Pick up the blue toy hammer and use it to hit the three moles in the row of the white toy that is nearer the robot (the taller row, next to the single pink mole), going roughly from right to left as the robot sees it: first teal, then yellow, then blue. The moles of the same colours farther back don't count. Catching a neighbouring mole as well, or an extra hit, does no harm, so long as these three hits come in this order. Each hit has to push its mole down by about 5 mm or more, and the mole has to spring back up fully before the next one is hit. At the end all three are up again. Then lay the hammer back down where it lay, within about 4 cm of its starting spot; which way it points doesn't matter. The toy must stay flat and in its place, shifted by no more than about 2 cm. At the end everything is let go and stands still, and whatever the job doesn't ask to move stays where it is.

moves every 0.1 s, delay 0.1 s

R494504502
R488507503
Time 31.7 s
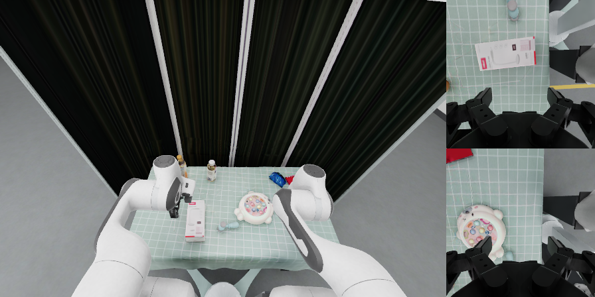C547 R578705337499600498494498400085e573620220 L456705345501600498494498400085e448619228

R476515506500498502500
R464523509500497503500
R466524508499498503500
R463528509498497504491
R462529510498496506491
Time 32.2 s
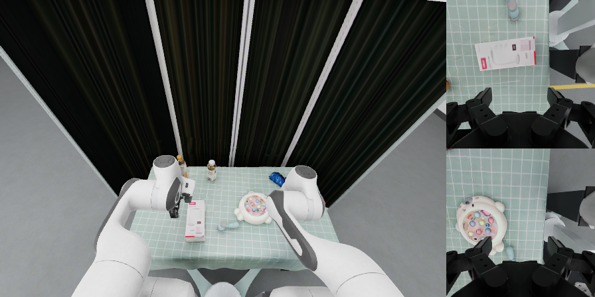C547 R571709339498600499498499400084e574619223 L456705345501600498494498400085e448619228

R458531511499494507493
R469524508499496505500
R468525508499494505494
R465526509499494506494
R460528511499492508494
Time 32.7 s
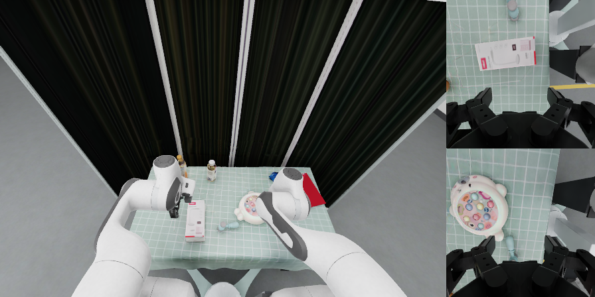C547 R559716342492600498504499400072e576616230 L456705345501600498494498400085e448619228

R469524508498494506500
R468526508498493506494
R466527510498493506494
R460529512499492507495
R456532512499491508500
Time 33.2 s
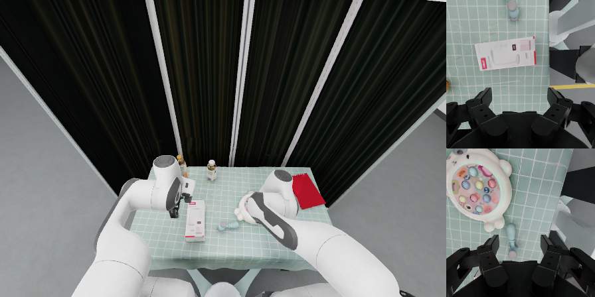C547 R547724345485599497512499401064e576613240 L456705345501600498494498400085e448619228

R455534513498491508500
R461531513498492507500
R466530513498494505500
R471527512499495504500
R474525510499496503500
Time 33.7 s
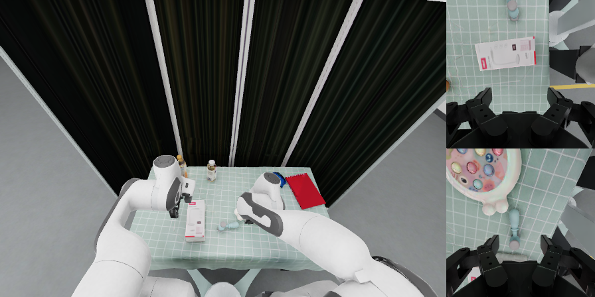C547 R534734348478597495521500402064e574612252 L456705345501600498494498400085e448619228

R479520508499497503500
R483518507499498502500
R485516506
R487514505
R488514505
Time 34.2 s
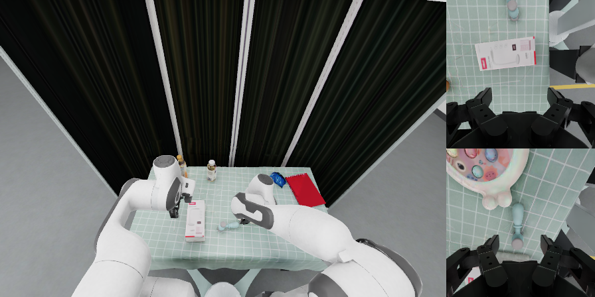C547 R528739350476597494523500403064e572612260 L456705345501600498494498400085e448619228

R488513504
R489513504
R490514503
R492512503
R493510503
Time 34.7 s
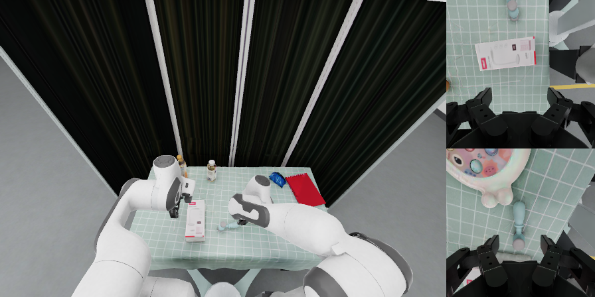C547 R526742350476597494523500403064e571612263 L456705345501600498494498400085e448619228

R494507503
R494505503
R494505503
R494505503
R495505503
R495505503
R495505503
R495505502
R495505502
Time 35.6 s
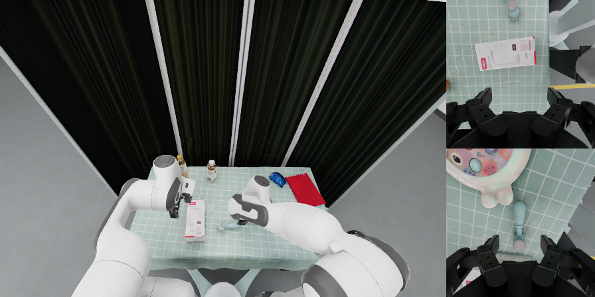C547 R526743350476597494523500403064e570612264 L456705345501600498494498400085e448619228

R495505502
R496504502
R496504502
R496503502
R496503502
R496503502
R497503501
R497503501
R497503501
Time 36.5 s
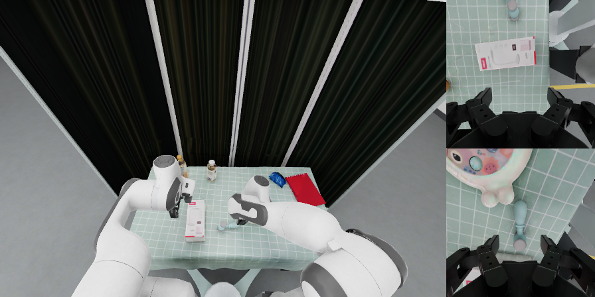C547 R525744351476597494524500403064e570612265 L456705345501600498494498400085e448619228

R497503501
R497502501
R498502501
R498502501
R498502501
R498502501
R498502501
R498502501
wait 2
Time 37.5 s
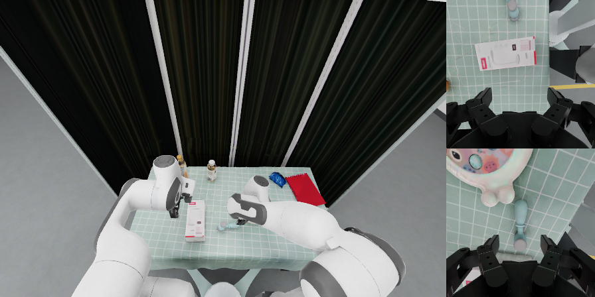C547 R525745351475597494524500403064e570613266 L456705345501600498494498400085e448619228

hold
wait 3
R500505499
R499512498
R497525497500501500500
R496537495500502500500
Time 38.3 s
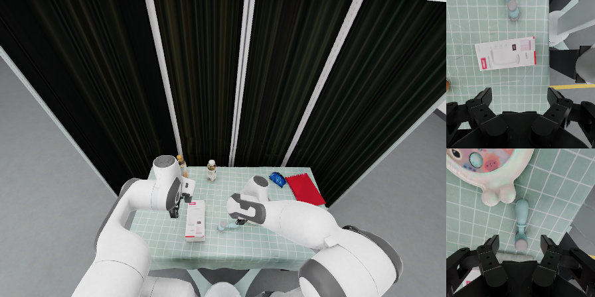C547 R524746351475597494524500403064e569613268 L456705345501600498494498400085e448619228

R495545494
R495546493499502499500
R496537494
R496531496
R496524498
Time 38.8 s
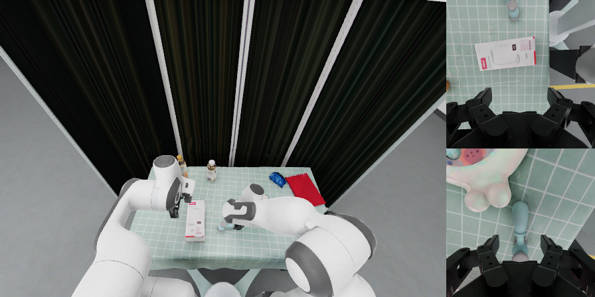C547 R522760350475597494521500402064e564616278 L456705345501600498494498400085e448619228

R496519500
R496514501
R496512502
R496510502
R496510502
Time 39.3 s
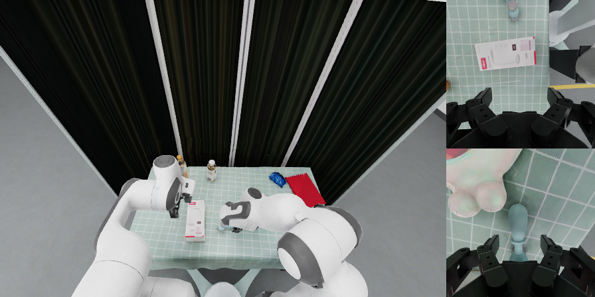C547 R521766349475597494521499402064e562618284 L456705345501600498494498400085e448619228

R496510501
R497508501
R497508501
R497508502
R498506502
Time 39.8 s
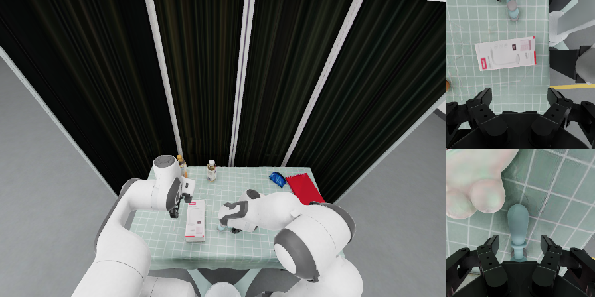C547 R520769349475597494521499402064e560619287 L456705345501600498494498400085e448619228

R498504502
R499502502
R499500502
hold
hold
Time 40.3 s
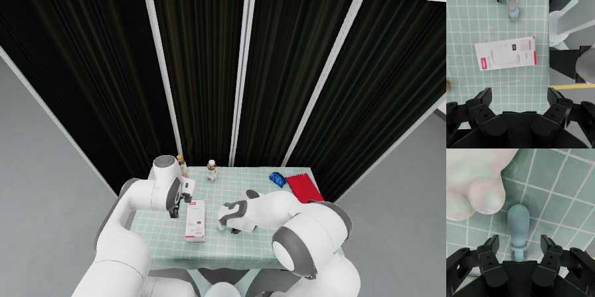C547 R519771349475597494521499402064e560620288 L456705345501600498494498400085e448619228

R500500501501500500460
R500500501501500500460
R500500501500500500460
R500500500500500500460
R500500500500500500460
